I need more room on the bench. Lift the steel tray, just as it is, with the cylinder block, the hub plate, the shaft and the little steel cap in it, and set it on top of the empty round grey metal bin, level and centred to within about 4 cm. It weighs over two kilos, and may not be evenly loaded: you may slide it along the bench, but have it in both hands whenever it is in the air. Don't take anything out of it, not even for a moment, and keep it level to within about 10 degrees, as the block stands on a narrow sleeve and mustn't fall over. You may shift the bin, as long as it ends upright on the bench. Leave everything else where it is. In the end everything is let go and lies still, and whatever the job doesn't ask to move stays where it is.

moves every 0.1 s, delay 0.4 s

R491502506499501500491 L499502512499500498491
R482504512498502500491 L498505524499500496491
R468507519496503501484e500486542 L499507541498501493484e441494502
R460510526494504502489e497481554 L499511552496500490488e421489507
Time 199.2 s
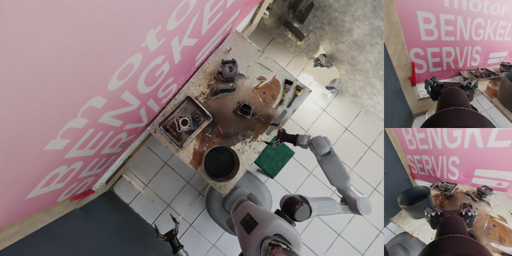C586 R604815267423558526532500595101e711779172 L457812145448527581585503553101e558812023

R456516527491504500484 L500513558494501488484
R455516529490506500489 L500514560494501486489
R452513531491506501484e479484564 L498514560494501485484e415488546
R453513531491507502489e475477562 L499516560493501484488e419477550
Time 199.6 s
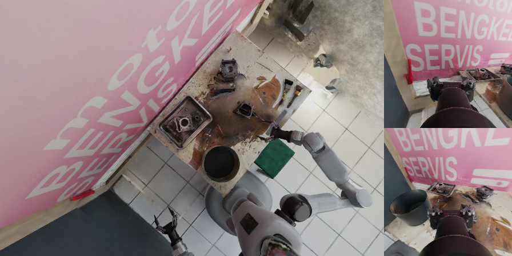C586 R594816273423558527536504593088e710777184 L456814157449533580584497555088e542812026

R455517531490508501484 L496518557492499484483
R455518530489507500489 L498518558492499483488
R454516531490507500484 L501517560493500483484e455486568
R454515534491508501489 L499516559493499483489
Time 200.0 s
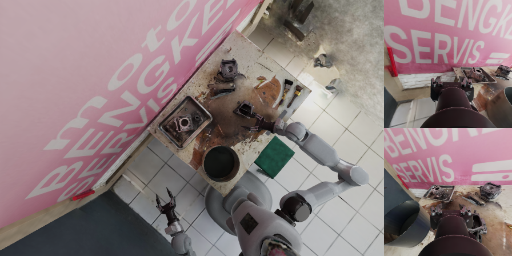C586 R574821286424560525544518588070e702772210 L456819183459549577582482554070e507811042

R454518532491508501484 L503518559493499483484
R455521531491507500489 L505517559494500484489e482487568
R457526528492506500489 L504522556494499486488e488486563
R458529528493507500494 L502527554494498487493
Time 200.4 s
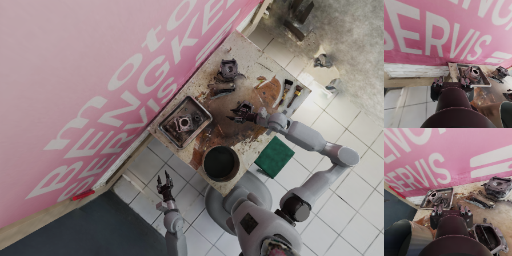C586 R553827297425562524552533579051e687764233 L456824208473565571575468557051e485805069

R464536524494506499500 L503537547495499489500
R467539521496504499500 L499542540496499492500e503493542
R478535515498502499500 L496539526497499496500e501492525
R486528510 L496530516
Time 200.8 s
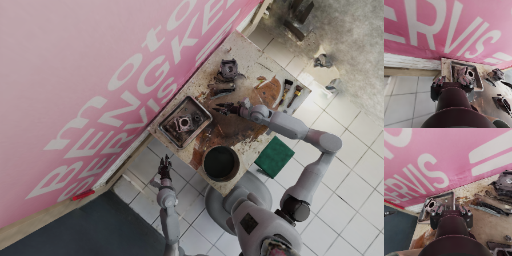C586 R533835308426563523559544568036e665758249 L459831232489575566567457560036e478802097

R495515506 L496517506
R500506502 L500506502
R501501502
hold
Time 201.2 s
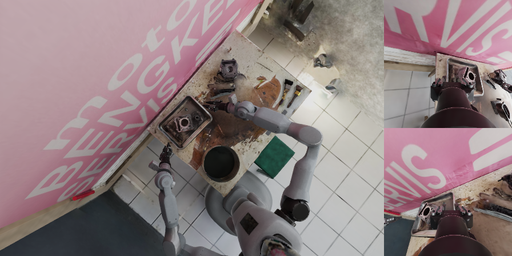C586 R520848315427565523562547563034e647760256 L460846248496578563563453562034e479800113

hold
hold
hold
R497507502 L500507504
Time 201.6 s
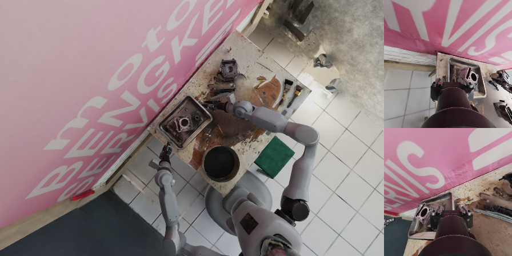C586 R519850316428565523562546563034e644761257 L460848249496578562562453563034e480801114

R493514504 L500514508
R490522505 L502523511
R489525508 L501527513e499491512
R487526508 L501529513e498488514
R486526508 L498528512
R484524506 L501528513
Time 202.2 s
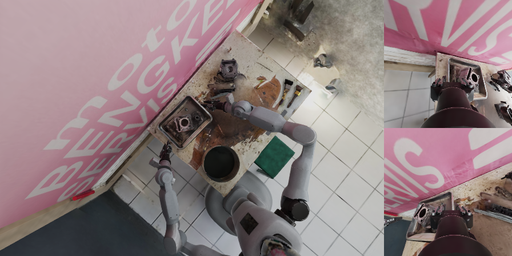C586 R517854317427565523562547563034e641762258 L460852251496578563563453562034e481801116

R483522505 L503528514
R486517504 L502523510e503494515
R489514503 L501519507e500490512
R495506503500500501466e487500500 L497508503499500501466
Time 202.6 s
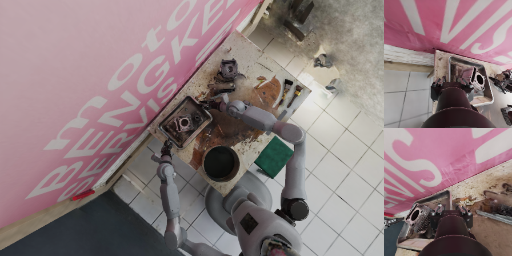C586 R511865319428565523562547563034e631767259 L461862257496578563563453562034e481799122

R498500501500500501466e493496500 L500503500499500500466
R501499503501500499478 L500500500500500500478
R500498503501500500489 L500500500500500500489
R500498503501500500489 L500499500500500500489
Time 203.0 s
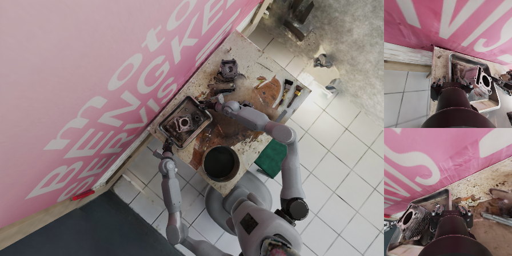C586 R506872320427565522562547563029e623772259 L462871262496578562562453563028e483798128

R500498503501500500489 L500499500500500500489
R500498503
R500498502
R500498502
R500498502
R500498502
R500498502
R500499501
hold
R500495501 L500496500
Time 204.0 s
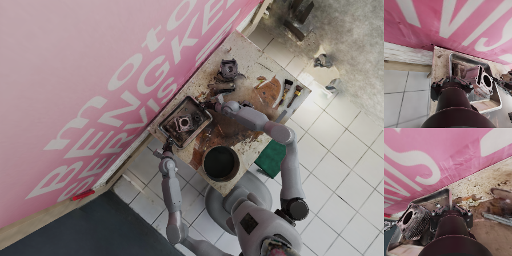C586 R506872319427565522561547564012e621771259 L462871262496578562563454563012e483798128

R500492501 L500492500
R499485501 L499484501
R498478501 L496477502e492483498
R496475503 L495474504e491480498
R496478503e502487501 L495477504
R497487501e500491500 L496486502
R497492501 L495491502
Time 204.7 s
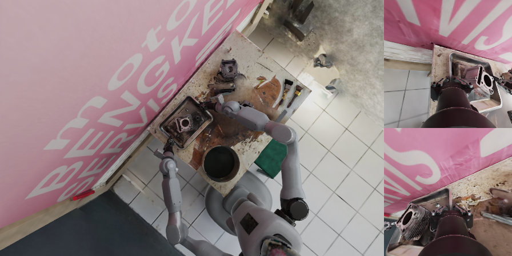C586 R507871319428566522562546564012e622770259 L463870261497579561562454563012e483797128

R497494501 L495492502
R497494502 L495492503
R497494502 L495492503
R497494502 L495492503
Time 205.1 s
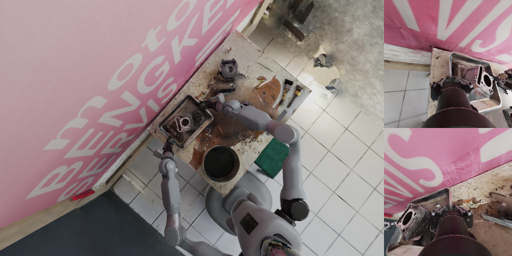C586 R506865319428566522562546564012e624766259 L463865261496579561563454563012e481792127

R498496501 L496494502
R499497501 L497496501
L498497501
L498498501
hold
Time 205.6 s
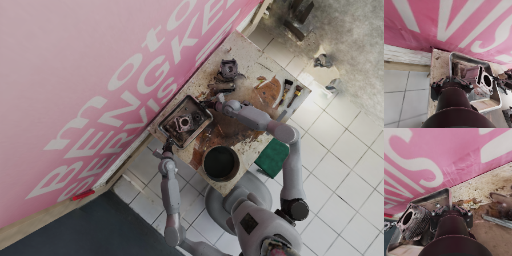C586 R506865320428565522562546564012e624766259 L462864261496579561563454563012e481792127

hold
hold
R502491498 L501491498
R504482495 L503482495
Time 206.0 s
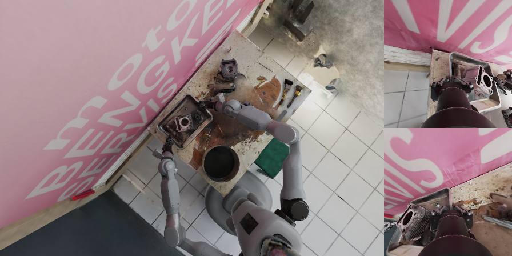C586 R506864320427565522561547564012e624765259 L462863262496579562563454563012e480792127

R506469492 L506468493
R508462490 L508461490
R509455489 L509455489e488478485
R510453488 L510453488e489476485
R513454485 L512454485
R515457481 L515457482
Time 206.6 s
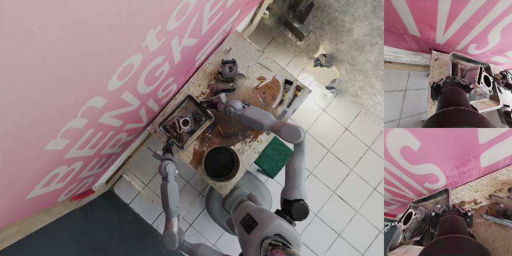C586 R508855317427565522562547563012e630761259 L464854259496579562562454563012e478789124

R520463475 L519463476
R524468470 L522468471
R528479465 L527479466
R530487462500500499490 L529487464
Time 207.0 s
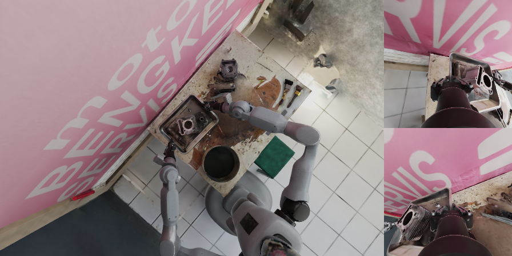C586 R513836312427565522562547563012e643753257 L469835254496578562562454563012e474781117

R532495460 L530496462500501500490
R532499460 L531500461
R532502459501500500490 L531503460e501515471
R532502460 L531503460e503517473
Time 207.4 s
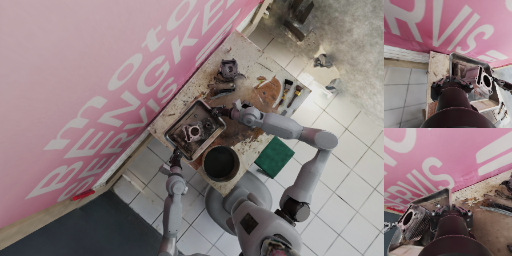C586 R523824300427565523562547563012e661752251 L479823242496578562562453563012e471777107

R532502460 L531502461499501501490
R532501460 L531501461
R532500460 L531502461
R532500460501500499490 L531502460e505509474
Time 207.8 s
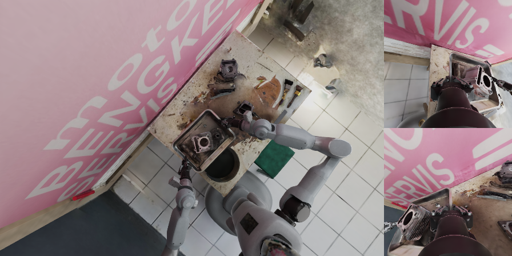C586 R537823284427565523562548562012e678759241 L492822227497578563563453562012e471780095

R531500461 L530502461e506510475
R530501462 L530502462
R525503469e521502461 L525505468
R520506474e516493468 L520507474
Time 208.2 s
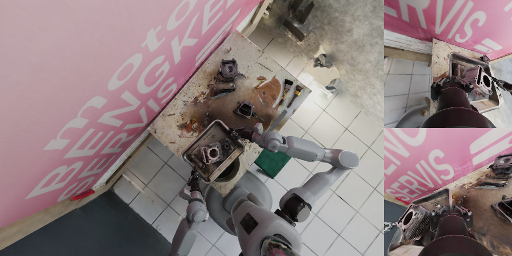C586 R551823268427565523563548561012e693769226 L506822212497578562563453562012e472781084

R513510484 L513511484
R507514491 L507515490
R504514495 L503515495
R503514496e501486503 L502514496
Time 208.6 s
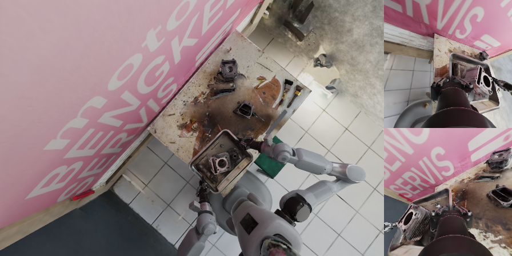C586 R562823255427564523563549561012e703775209 L517822198497578563563453562012e474783076

R501512498e500484505 L501512497
R501510498 L500511498
R501507498 L501507498
R501505498 L500505498
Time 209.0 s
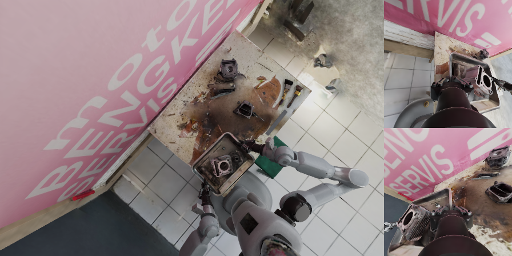C586 R564827252427564524563548561012e705774204 L520826195497578563563453561012e475784073

R501504498 L500504498
R501504498 L501504498
R501504498 L500504498
R501504498 L500504498
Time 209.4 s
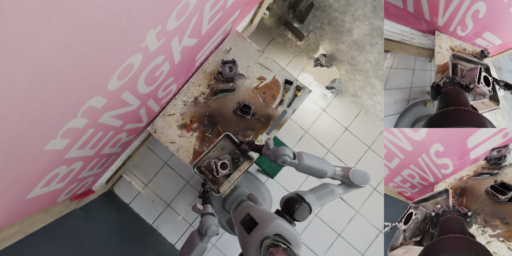C586 R564829252427564524563548561012e706771204 L520828195497578563563453561012e475785073

R501504498 L501504498
R501504498 L500504498
R501505498 L500506498
R501507498 L501507498
R501508498 L500508498
R501508498 L500508498
R500500500500500500490 L500500500500500500490
R500500500
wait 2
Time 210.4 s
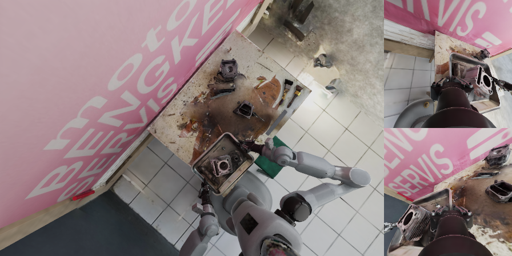C586 R564829252427564524563548561012e706771205 L519828195497578563564453561012e475785073

L500502500
R500503500 L500504500
R500505500 L501505500
R501506499 L501506499
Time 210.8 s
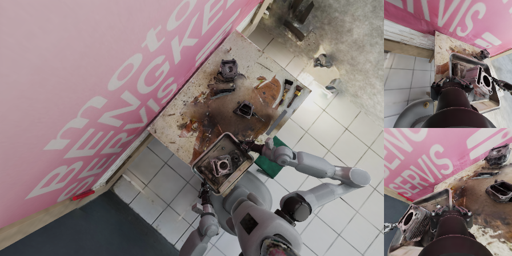C586 R564829252427563524562549561012e706771205 L519828195497577563563453561012e475785073

R501506499 L501507498
R502506498 L501506498
R502506498e500493502 L501506498
R502506498e500493502 L502506498
R502506498 L502505498
R502506498 L502505498
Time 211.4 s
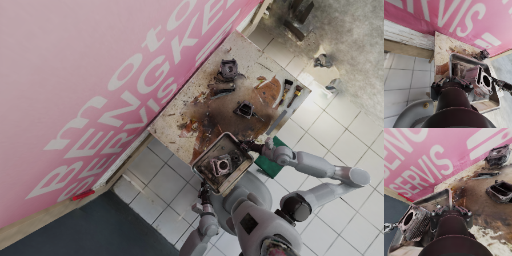C586 R564829253426563525562549561012e705771205 L519828196496577564563452561012e475786072

R502506498 L502506498
R502506498 L502506498
R502506498 L502505498
R502506498500499498515 L502505498499500500514
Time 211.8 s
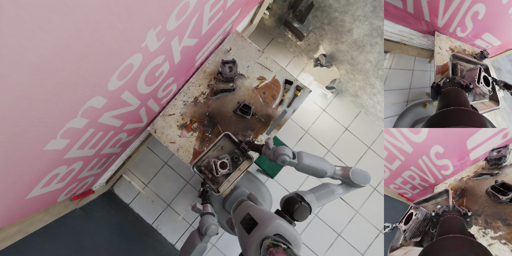C586 R564829253426563525562549561012e705769205 L519828196496577564563452561012e475786072

R502506498500499498515 L502505498499500500514
R502507496500499498512 L503505497499501499511
R500507492 L504504498
R500505493 L502503498
R500502496 L501502499
R500501497
R501496500 L499496498
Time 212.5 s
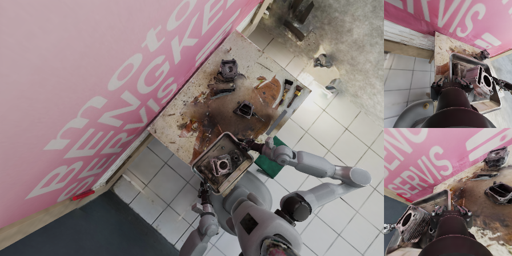C586 R564829254427563526563548561025e705769205 L519829196496577564564453561024e475786072

R503492502 L497491496
R507482508 L492482494
R509476511 L491477492
R512472517501501501514e504494489 L487473490501500501514
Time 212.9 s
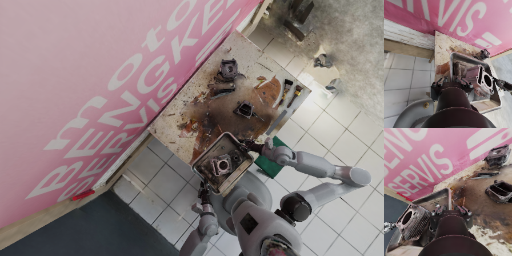C586 R564830253427564524562548561025e705769205 L519829195497577563563453561024e476786071

R515470519501501501513e504489490 L485472487500500501514
R517475519501501500526 L483474486500499501527
R516477519501501500520 L482477487501499501521
R513483516501501500523 L485483489501500501523
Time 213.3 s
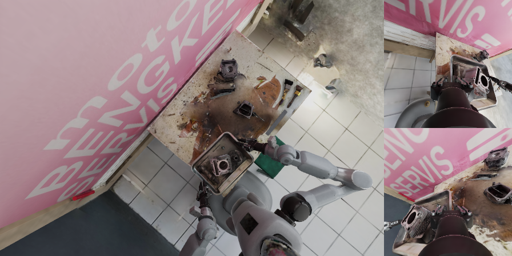C586 R567823254427564523562549562027e707770202 L516822192497578563563452561026e476782067

R510486514501501501514e502481495 L488487492501500501514
R506492508500501501508e501480497 L494493496501500500508
R505499505 L497497499
R501499502
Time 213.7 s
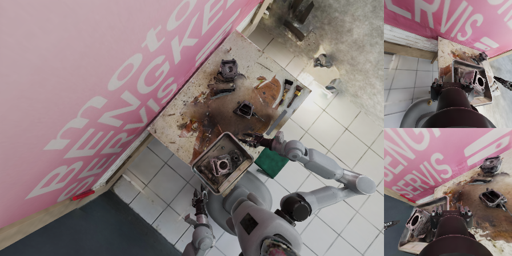C586 R573814260427564524562548562055e708767198 L510813186497578563563453561054e478776059

R501499502
R501499502
R501499502
R501499502
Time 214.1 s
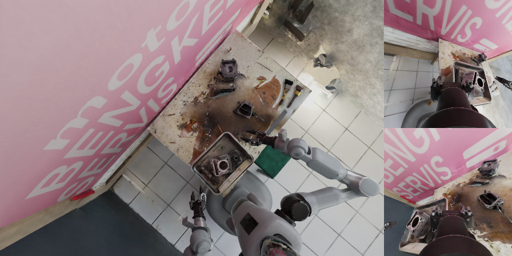C586 R575812263427564524562548561066e709763197 L508811185497577563564453561064e480774055

hold
hold
hold
hold
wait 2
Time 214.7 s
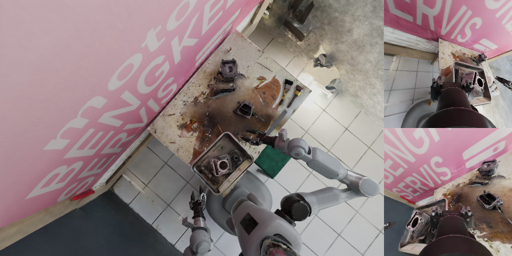C586 R575811263427563525563548561066e709763197 L508811185497577564564453561064e480774055

hold
hold
hold
hold
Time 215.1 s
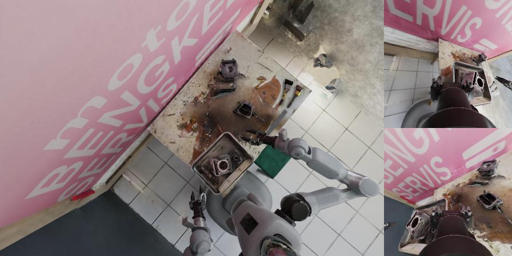C586 R575811263427563525563548561066e709763197 L508811185497577564564453561064e480774055

hold
hold
hold
hold
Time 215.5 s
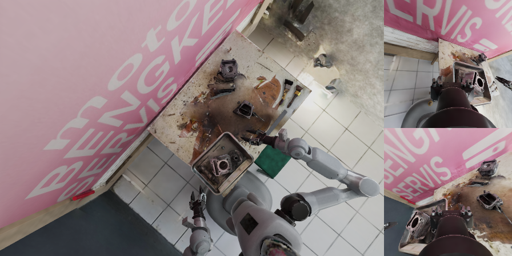C586 R575811263427563525563548561066e709763197 L508811185497577564564453561064e480774055

done
